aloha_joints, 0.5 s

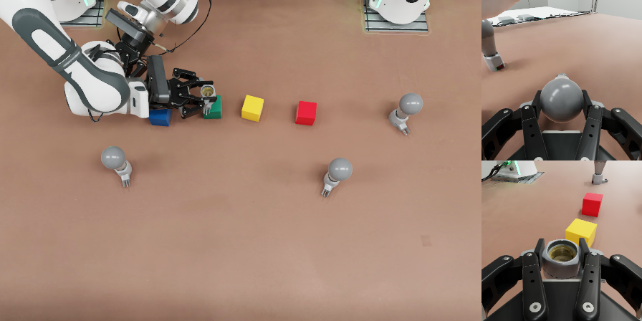R joints -3 33 36 -129 90 129 -157, 353 -54 100, -23 92 -31, 97 24 -2, 45. L joints -78 73 2 -55 104 140 -127, 297 -344 56, 76 -57 -31, -60 -80 -1, 58. Camera 859 22 1042, -31 0 -95, 0 100 1
[-1.367, 1.268, 0.035, -0.953, 1.823, 2.449, -2.215, 0.66, -0.050, 0.580, 0.628, -2.260, 1.568, 2.258, -2.744, 0.52]

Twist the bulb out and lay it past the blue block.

[-1.348, 1.294, 0.011, -0.930, 1.849, 2.469, -2.221, 0.21, -0.044, 0.611, 0.623, -2.236, 1.563, 2.250, -2.769, 0.06]
